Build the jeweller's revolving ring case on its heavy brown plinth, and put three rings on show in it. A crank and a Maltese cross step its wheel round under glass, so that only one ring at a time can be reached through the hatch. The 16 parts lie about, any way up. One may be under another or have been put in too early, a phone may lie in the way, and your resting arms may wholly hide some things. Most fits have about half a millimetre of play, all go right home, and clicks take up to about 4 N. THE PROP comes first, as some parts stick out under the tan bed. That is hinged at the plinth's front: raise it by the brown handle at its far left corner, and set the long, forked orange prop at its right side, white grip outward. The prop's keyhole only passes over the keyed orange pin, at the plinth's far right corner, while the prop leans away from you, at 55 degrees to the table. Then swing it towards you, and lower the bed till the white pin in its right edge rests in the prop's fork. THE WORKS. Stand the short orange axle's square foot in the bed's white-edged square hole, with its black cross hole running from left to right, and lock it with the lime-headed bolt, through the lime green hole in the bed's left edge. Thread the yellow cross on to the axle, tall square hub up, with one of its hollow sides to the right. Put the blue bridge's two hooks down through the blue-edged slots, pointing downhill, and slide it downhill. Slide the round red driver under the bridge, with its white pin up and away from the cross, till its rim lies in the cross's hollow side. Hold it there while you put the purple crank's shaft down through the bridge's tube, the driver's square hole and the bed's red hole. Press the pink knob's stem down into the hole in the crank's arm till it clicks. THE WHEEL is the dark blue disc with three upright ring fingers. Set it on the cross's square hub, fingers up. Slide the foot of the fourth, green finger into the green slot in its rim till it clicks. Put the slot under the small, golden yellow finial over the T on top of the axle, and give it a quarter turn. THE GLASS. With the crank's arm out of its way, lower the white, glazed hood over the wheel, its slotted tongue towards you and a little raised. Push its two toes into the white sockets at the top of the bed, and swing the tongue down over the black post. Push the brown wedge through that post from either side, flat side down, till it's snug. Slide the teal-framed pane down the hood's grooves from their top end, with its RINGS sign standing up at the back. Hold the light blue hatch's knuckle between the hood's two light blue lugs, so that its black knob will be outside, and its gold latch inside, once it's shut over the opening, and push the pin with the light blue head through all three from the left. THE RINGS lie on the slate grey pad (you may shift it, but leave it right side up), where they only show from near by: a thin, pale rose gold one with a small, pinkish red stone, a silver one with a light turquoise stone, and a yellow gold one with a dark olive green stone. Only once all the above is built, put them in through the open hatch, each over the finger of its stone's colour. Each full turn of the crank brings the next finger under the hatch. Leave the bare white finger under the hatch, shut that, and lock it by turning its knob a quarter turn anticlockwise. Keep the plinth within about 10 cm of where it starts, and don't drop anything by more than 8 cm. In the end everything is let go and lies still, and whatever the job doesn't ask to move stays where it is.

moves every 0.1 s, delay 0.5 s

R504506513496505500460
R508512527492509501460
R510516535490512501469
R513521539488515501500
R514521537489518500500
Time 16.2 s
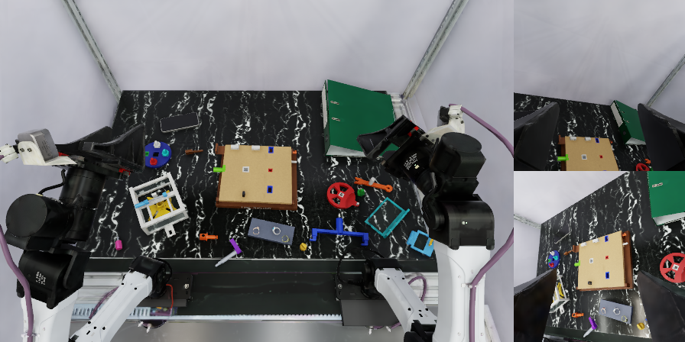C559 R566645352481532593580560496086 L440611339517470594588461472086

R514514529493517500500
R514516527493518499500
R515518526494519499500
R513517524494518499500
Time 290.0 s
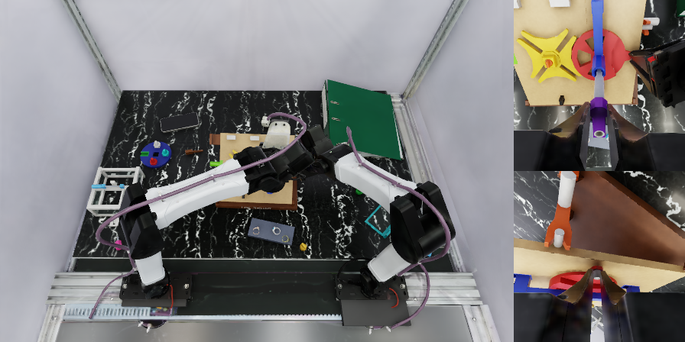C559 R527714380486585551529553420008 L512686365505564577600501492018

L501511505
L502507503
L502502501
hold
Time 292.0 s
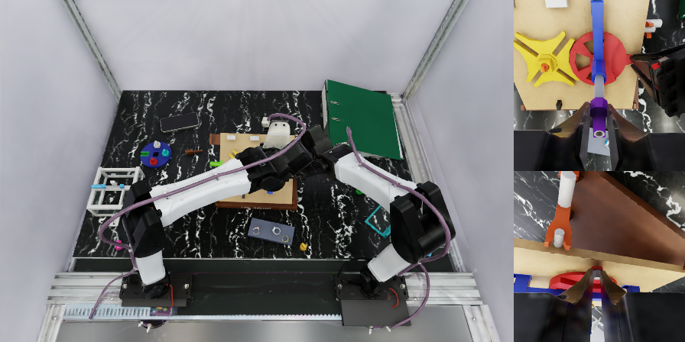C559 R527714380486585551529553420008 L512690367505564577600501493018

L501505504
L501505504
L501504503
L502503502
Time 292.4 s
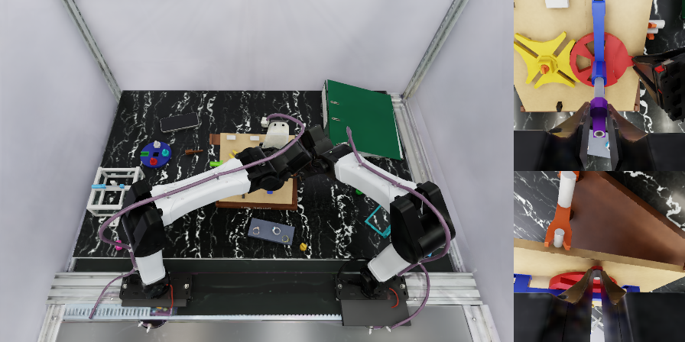C559 R527714380486585551529553420008 L512691368505564576600501493018

L502502501
L501501501
L501502501
L501502501
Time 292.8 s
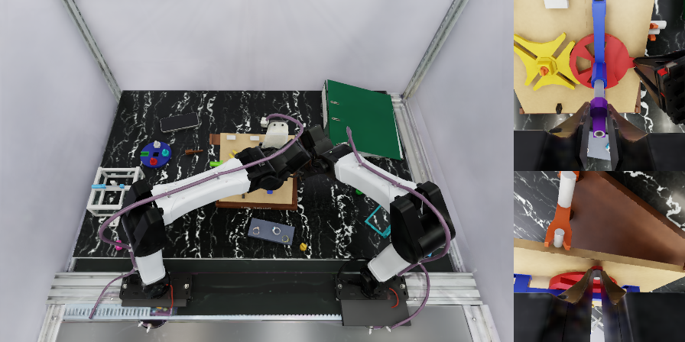C559 R527714380486585551529553420008 L511692369505564576600501493018

L501501501
hold
hold
hold
hold
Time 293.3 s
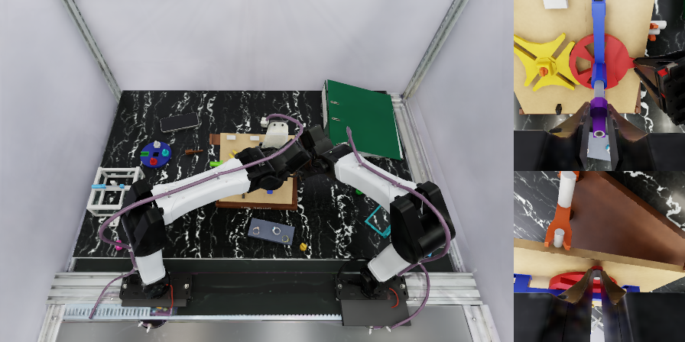C559 R527714380486585551529553420008 L512693369505564576600501492018

hold
L501502502
L501504503
L500505504
L500505504
L500504503
L501503502
L501503502
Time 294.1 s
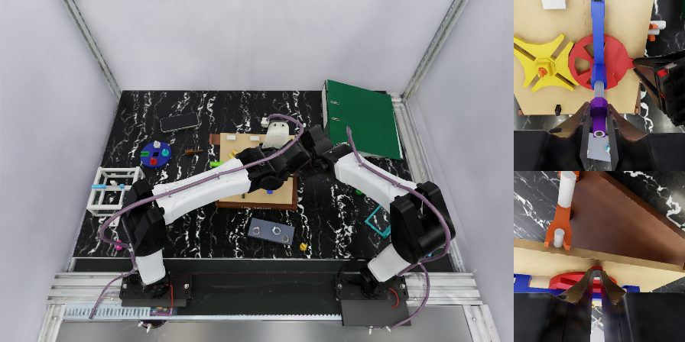C559 R527714380486585551529553420008 L512693369505564576600501492018

L500503502
L500503502
L500503502
L500503502
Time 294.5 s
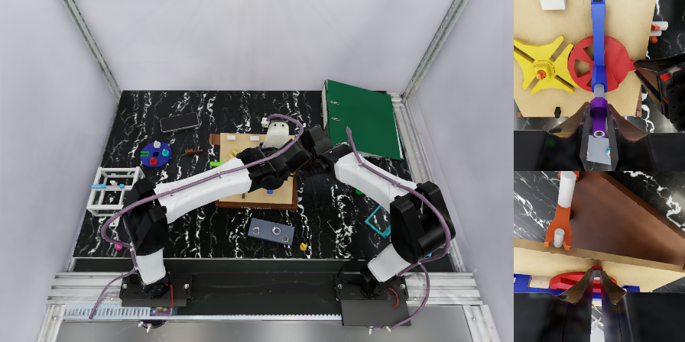C559 R527714380486585551529553420008 L512694370505564576600501492018

L500503502
L500503502
L501503502
L500502502
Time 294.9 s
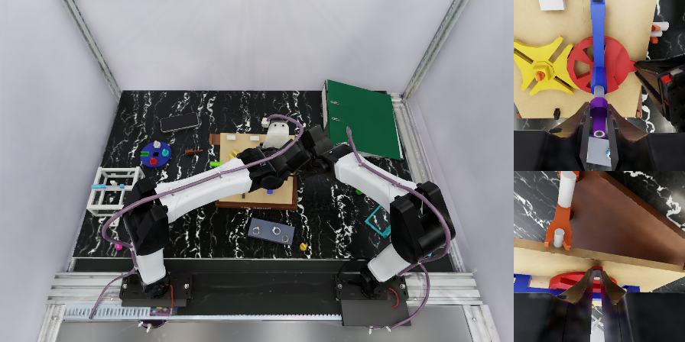C559 R527714380486585551529553420008 L512695371505564576600501492018

L500502501
hold
hold
hold
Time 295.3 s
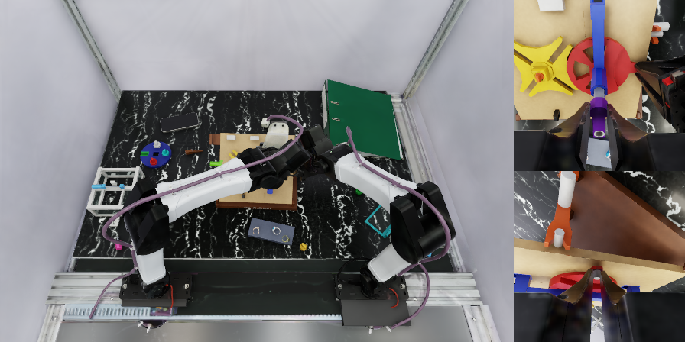C559 R527714380486585551529553420008 L512696371505564576600501492018

L500501501
hold
L500502501
L500502502
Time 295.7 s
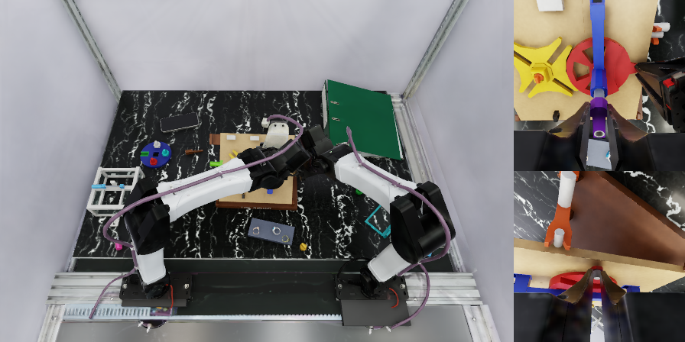C559 R527714380486585551529553420008 L512696371505564576600501492018

L500502502
L500502502
L500503502
L500503502
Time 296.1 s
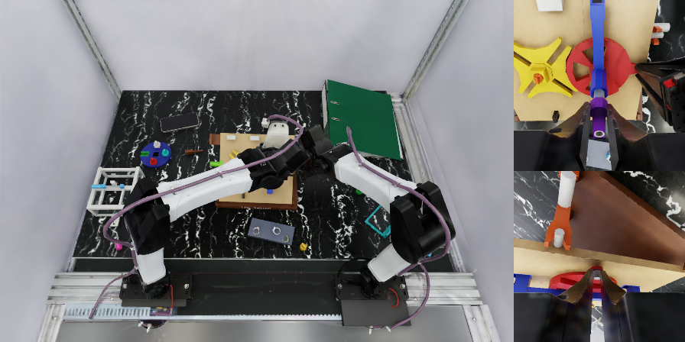C559 R527714380486585551529553420008 L512696371505564576600501492018

L500503502
L501503502
L501503502
L501503502
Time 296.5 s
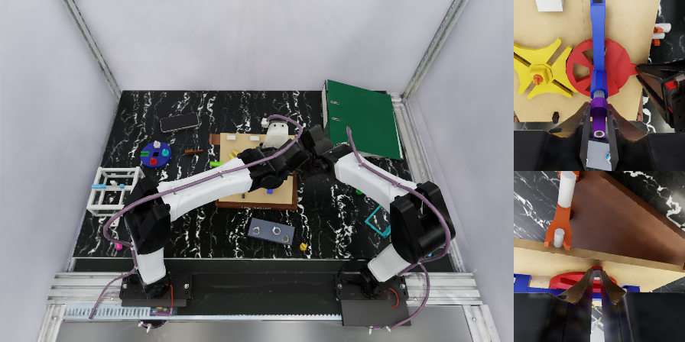C559 R527714380486585551529553420008 L512697372505564576600501492018

L500502502
hold
hold
hold
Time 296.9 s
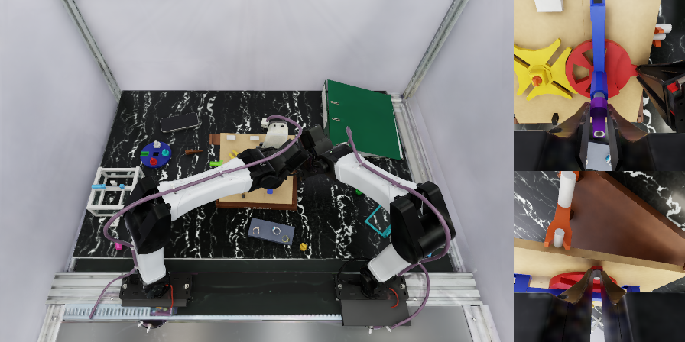C559 R527714380486585551529553420008 L512698372505564576600501492018

hold
L500503502
L500505504
L500507504
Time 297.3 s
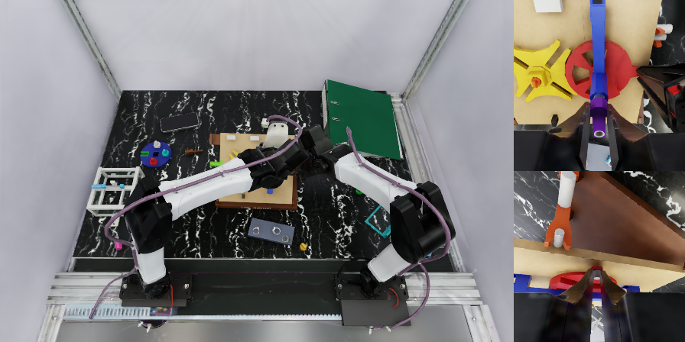C559 R527714380486585551529553420008 L512698373505564576600501492018

L500507503499500501490
L499506502
L499505501
L499505501
L499505501
L499505501
L499505501
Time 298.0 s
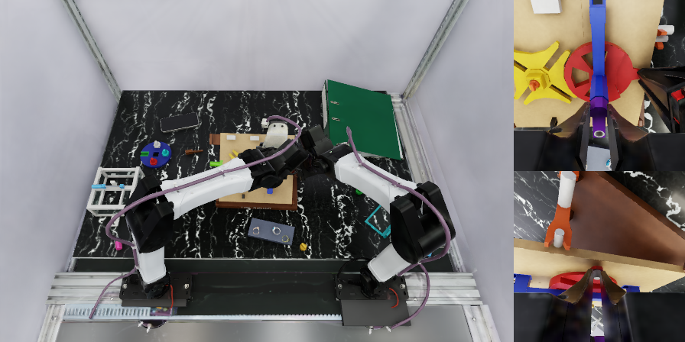C559 R527714380486585551529553420008 L512699374505564576600501492018

L499505501
L499505501
L499505501
L499505501
L499505501
L499505501
L499505501
L499505501
R500500500500500500514 L499505501499499501514
R500501500500500500514 L499505501499499501514
R500500500500500500513 L499505501499499501513
hold
L502489496
L503486497502501497500
L503486497502501497500
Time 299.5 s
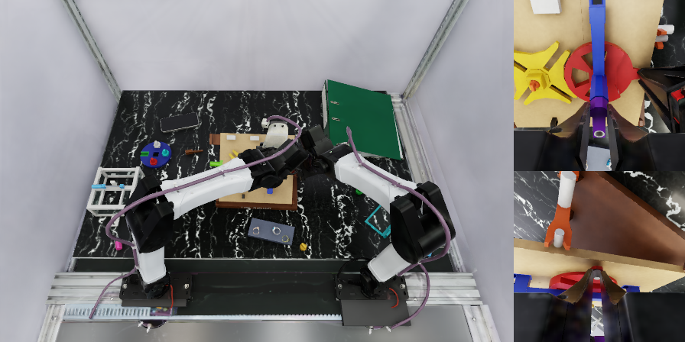C559 R527714380486585551529553420013 L512700374505565576600502492023

L502487497502501497500
L502487498502500497500
R503497498 L502485495502501498500
R506493497 L503485493
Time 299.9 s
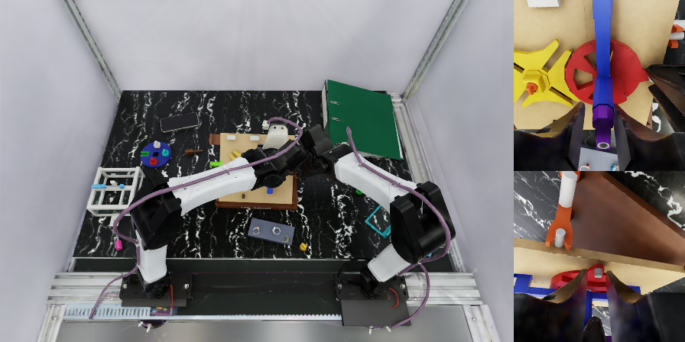C559 R527714380486585551529553421020 L511704375502567575600504493030

R510486493 L502481490
R514480489 L501476488501500500500
R515481489 L499474490
R515486490 L497476492
R511493494497500498500 L495483497
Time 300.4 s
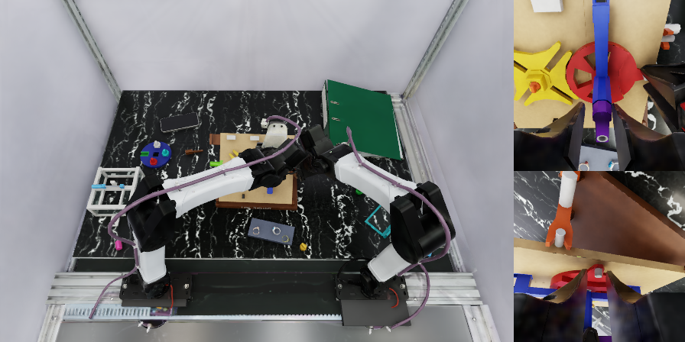C559 R527713380486584552529553421020 L511701374505565576600502492030

R508498496497500498500 L496491500
R506499499 L496496502501498502500
R506499500 L496496503
R506499501 L497496504
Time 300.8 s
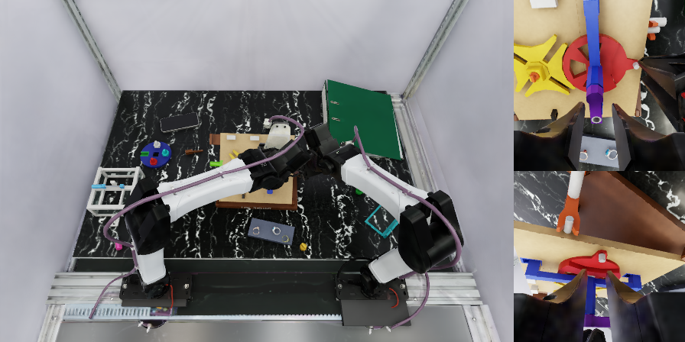C559 R529708378484583553528555422020 L513696370507565575599501490030

R505498501 L498496504
R505498501 L498496504
R503499500 L499497503
R501500500
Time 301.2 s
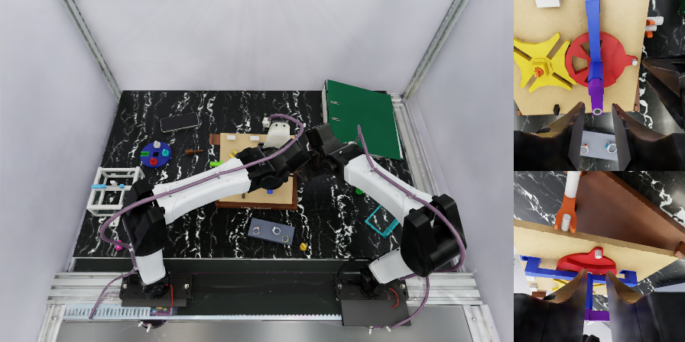C559 R530707377485584552529554421020 L512693369507566575599501490030

L500502500
L500503500
L501503500
L501504500
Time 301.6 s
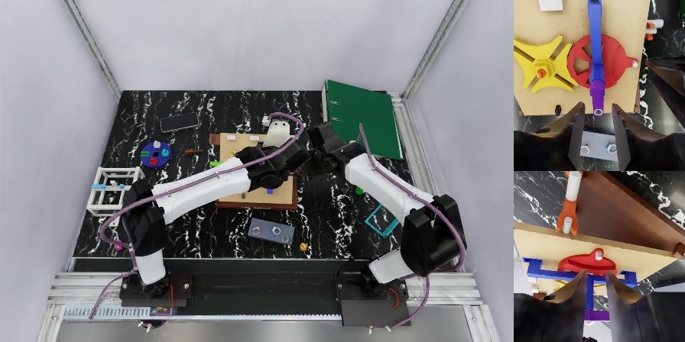C559 R531706377486584552529553420020 L512692369507565576600501490030

L501503500
L501503500
L501503500
L501503500
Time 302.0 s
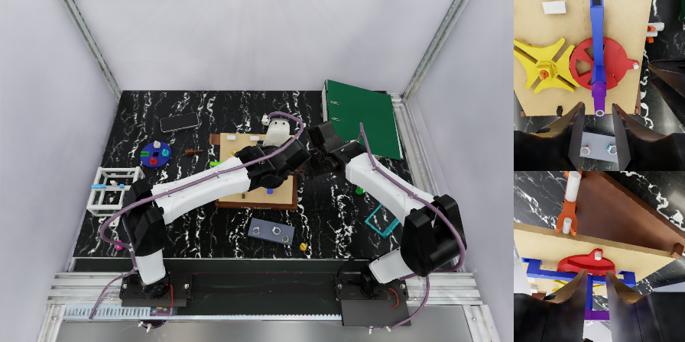C559 R531706377486585551529553420020 L512691369506564577600502491030

L487501505498499501500
L473498512496498503500
L460496516495497504500
L464496513495498504500
L462494508494500503500
L462493503493502503500
L454495505492501504500
L461497503493501503500
L460501500492502504500
L461504497491503504500
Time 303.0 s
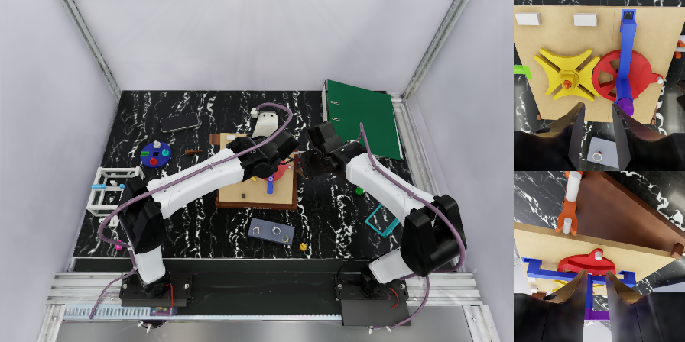C559 R531706377486585551529553420020 L503692375499566575600505497030

L453504498490502504500
L461502498492502503500
L462502496492502502518
L462503493492503502518
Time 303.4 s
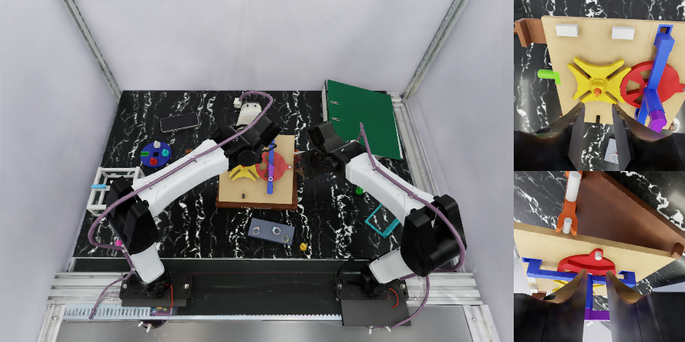C559 R531706377486585551529553420020 L492689379495569572600507501030

L454506493490503502514
L462504493492502501500
L463503491492503501500
L465504489492504500500
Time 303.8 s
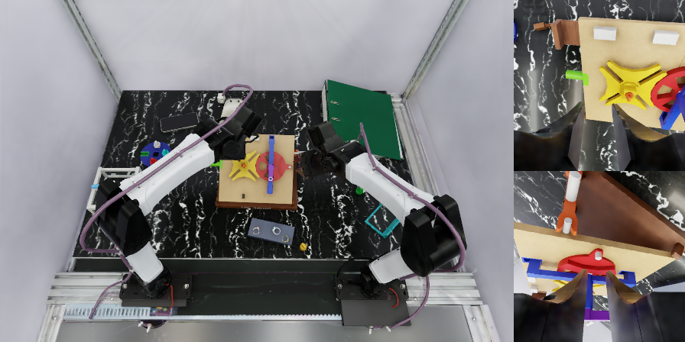C559 R531706377486585551529553420020 L481689382491573568599510503032

L457507487490503500500
L464505489492503500500
L466505486492503499500
L467507484492504499500
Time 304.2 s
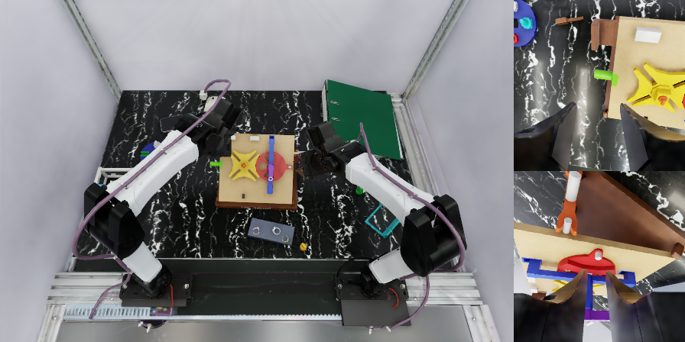C559 R531706377486585551529553420020 L469690383488576563599512505048

L459509482491503499500
L467507484493503499500
L470506482493504498500
L470508480493505497500
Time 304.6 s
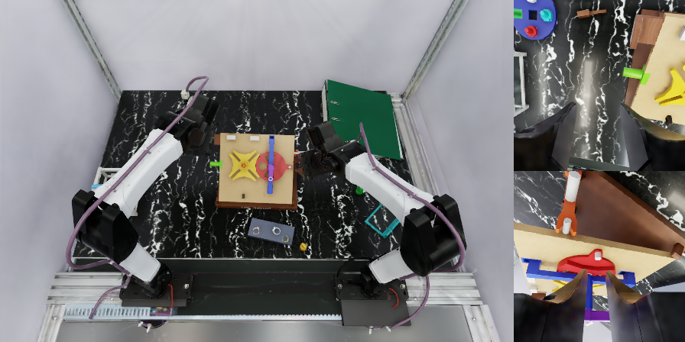C559 R531706377486585551529553420020 L457690382486580559599513507048

L462510477492504497500
L470508480494504497500
L474508478494505496500
L475509476494505495500
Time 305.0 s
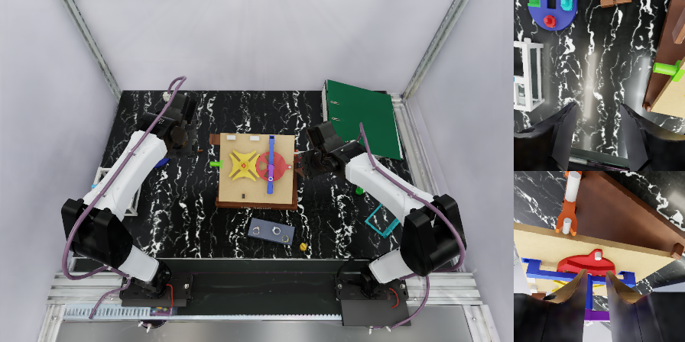C559 R531706377486585551529553420020 L445691380484583554599514508048

L467512472493504495500
L475510476495504495500
L479510475496505495500
L481512473497505494500
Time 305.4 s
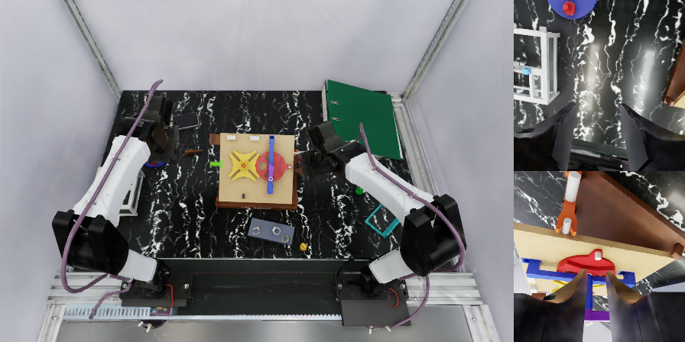C559 R531706377486585551529553420020 L434692376484585549599513510048

L474514468496504493500
L481511475497504494500
L484511474499505493500
L486514472499506493500
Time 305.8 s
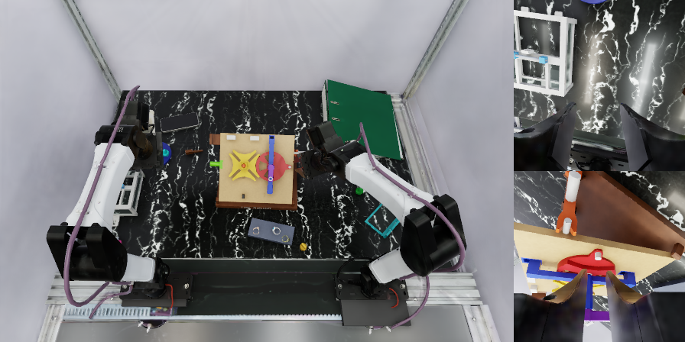C559 R531706377486585551529553420020 L423694370484588545599512512048

L481518465500504492500
L487512474501505493500
L492514474503506493500
L493516474504506493500
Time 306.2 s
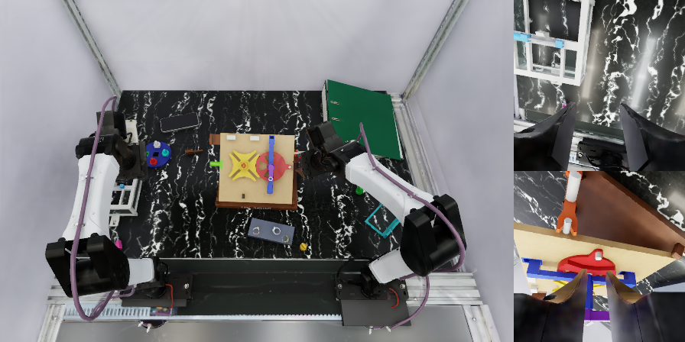C559 R531706377486585551529553420020 L413696363485589543599510514048

L489521466505504492500
L493515477505505494500
L496516479508506495500
L498520479510506495500
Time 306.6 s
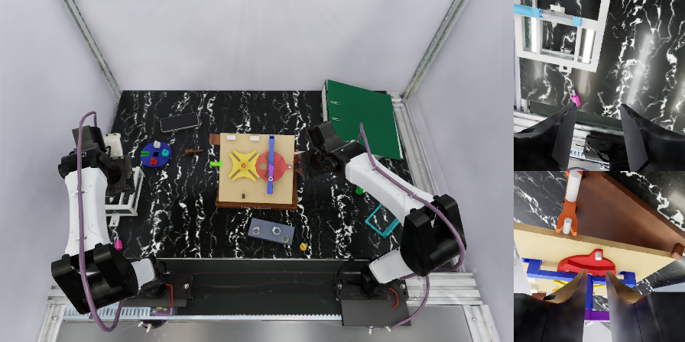C559 R531706377486585551529553420020 L406699354487590541598506517048

L495526471512503495500
L498518481512504497500
L500520487515505500500
L501524490517505502500
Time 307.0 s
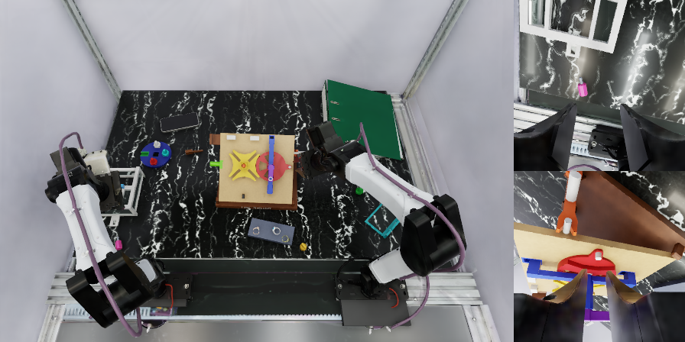C559 R531706377486585551529553420020 L400703344489590542598502521048

L499531484518502502500
L499522491516503503500
L499519500516506505500
L500517506515507506500
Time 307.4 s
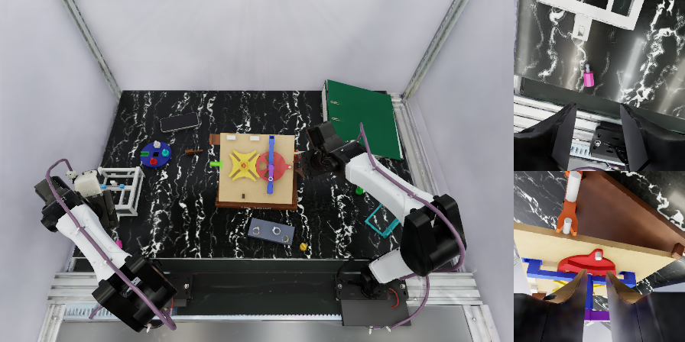C559 R531706377486585551529553420020 L397709333489588545597498526048

L501520504515505506500
L500517504514503506500
L500513506513504506500
L500508509511505505500
